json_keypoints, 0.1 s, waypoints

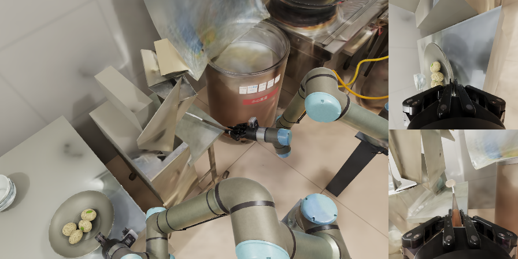R 560 172 711, 89 33 -32, 25 -93 -26, 24. L 493 944 857, 74 20 -65, -65 -3 -76, 7. Camera 3 750 1899, 48 -31 -82, -68 -73 -12
{"right": {"points": [452.9, 132.6, 748.7, 554.1, 192.8, 716.6, 565.3, 151.4, 705.0]}, "left": {"points": [404.9, 920.7, 934.8, 484.7, 943.9, 847.3, 502.1, 944.7, 867.4]}}

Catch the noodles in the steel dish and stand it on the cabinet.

{"right": {"points": [453.0, 131.7, 739.1, 557.2, 180.7, 703.8, 562.3, 161.6, 698.5]}, "left": {"points": [405.4, 920.9, 923.1, 487.5, 944.0, 838.1, 500.6, 944.7, 853.3]}}
